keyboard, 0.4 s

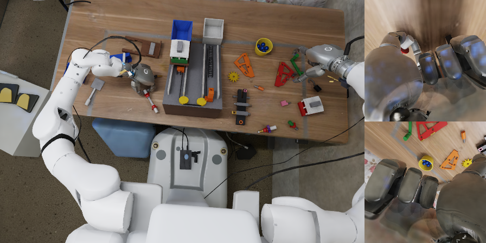R 443 788 364, 0 100 0, -7 0 -100, 95, tips -76 -108 235, -75 -223 234, -29 -143 139, -8 -144 134, 11 -149 126. L -177 1019 349, -22 97 -13, 82 26 51, 12, tips -59 156 217, -60 178 219, -33 153 124, -12 156 120, 8 161 112. Camera 1037, 0 98 20, 100 0 0

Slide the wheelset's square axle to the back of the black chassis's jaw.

L> r15 x12
